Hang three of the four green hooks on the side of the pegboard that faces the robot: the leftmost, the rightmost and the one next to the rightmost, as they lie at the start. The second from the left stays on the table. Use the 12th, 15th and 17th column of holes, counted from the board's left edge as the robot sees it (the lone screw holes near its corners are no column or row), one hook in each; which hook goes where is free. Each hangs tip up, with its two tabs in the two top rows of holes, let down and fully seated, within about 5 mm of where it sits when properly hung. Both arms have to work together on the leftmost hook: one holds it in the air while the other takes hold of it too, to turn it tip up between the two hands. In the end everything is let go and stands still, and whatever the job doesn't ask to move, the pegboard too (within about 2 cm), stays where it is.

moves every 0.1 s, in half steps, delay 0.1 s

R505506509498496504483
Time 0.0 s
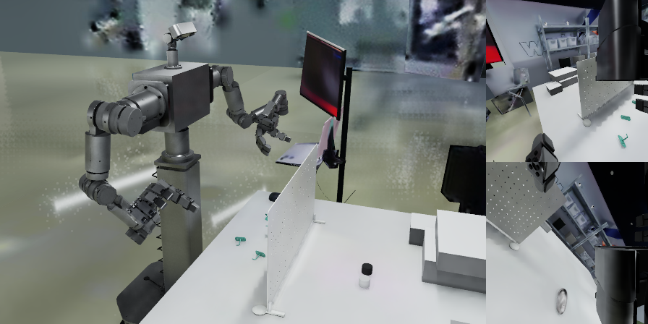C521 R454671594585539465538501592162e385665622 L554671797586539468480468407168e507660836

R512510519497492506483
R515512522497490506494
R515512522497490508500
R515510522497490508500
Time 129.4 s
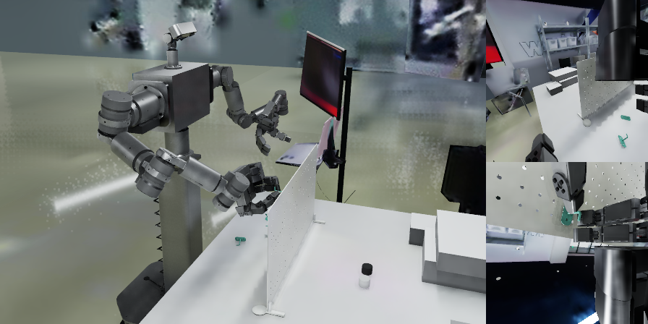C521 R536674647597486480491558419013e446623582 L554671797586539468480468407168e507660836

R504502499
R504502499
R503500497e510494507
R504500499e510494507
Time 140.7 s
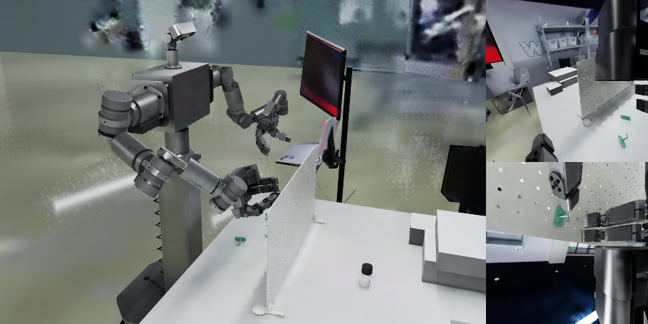C521 R531677650597487481492558419036e445622582 L554671797586539468480468407168e507660836

R473500509
R480500508
R483506511501500504500
R481512512500500508500
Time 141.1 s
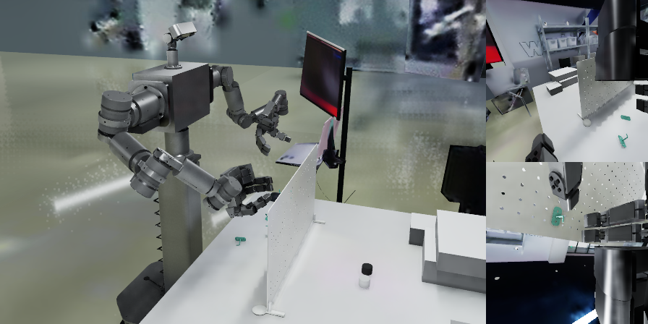C521 R527677652597487481492558419036e443622579 L554671797586539468480468407168e507660836

R480512513497500508500
R480512516497500508500
R480512516498500510500
R480512516498500510500
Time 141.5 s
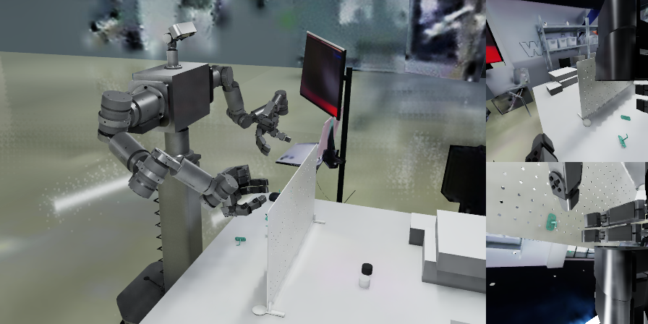C521 R523680654598493481488556418036e442622578 L554671797586539468480468407168e507660836

R481512515498500507500
R484508512498500504500
R485510514498500507500
R485514517498500507500
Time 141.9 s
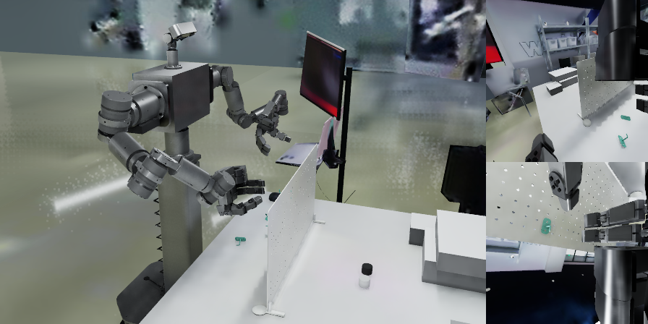C521 R519683657598500481484553417036e442622578 L554671797586539468480468407168e507660836

R484516518498500507500
R482516516498500507500
R484514518498500507500
R484514518498500507500
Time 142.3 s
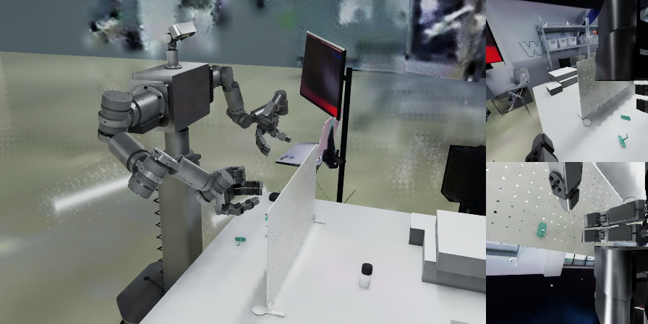C521 R517686660598503480481552416036e442622578 L554671797586539468480468407168e507660836

R482516519498500507500
R485514517
R485514517500500506505
R487518518498500507505e514498512
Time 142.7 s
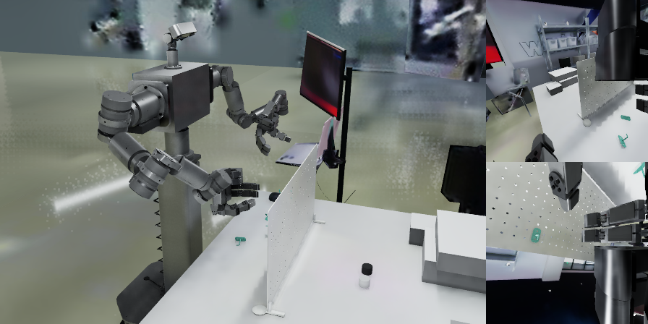C521 R514689663598507480479550416038e443623579 L554671797586539468480468407168e507660836

R485518519498498507500e515498513
R487516518498498507500
R487516518498500504500
R485518519498500504500
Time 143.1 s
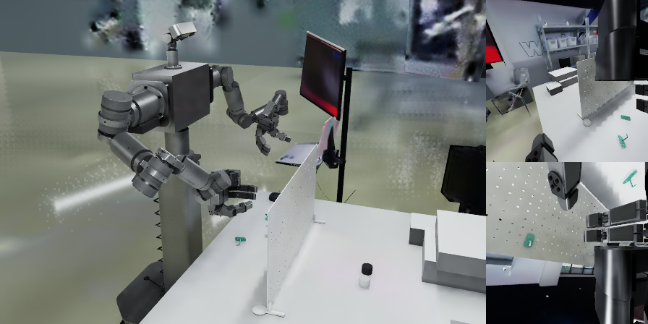C521 R512693668597512480477548415041e445623582 L554671797586539468480468407168e507660836

R485518519498500507500
R488514517498500507500
R487516515
R487518518500500506500
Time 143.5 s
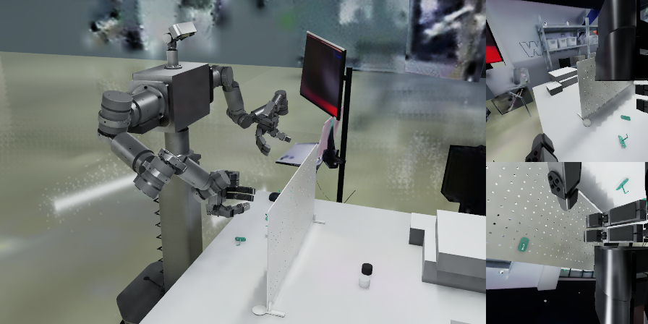C521 R509697671597516480475546415041e447625584 L554671797586539468480468407168e507660836

R487518518498500507500
R488518519498500507500
R488518519500500506500
R487518518498500504500
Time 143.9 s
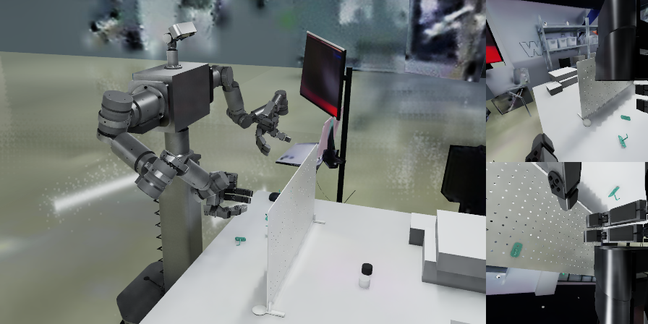C521 R507700675596520479473544415041e448626586 L554671797586539468480468407168e507660836

R487518518497500506500
R488516517500498506500
R490516515500498506500
R488520517498500507500
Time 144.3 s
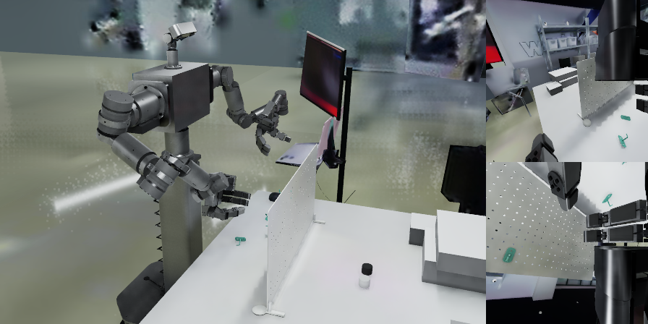C521 R504704678595524480471542414042e449628590 L554671797586539468480468407168e507660836

R488520519497500506500
R488520519498500504500
R490518518500500506500
R490520518498500507500
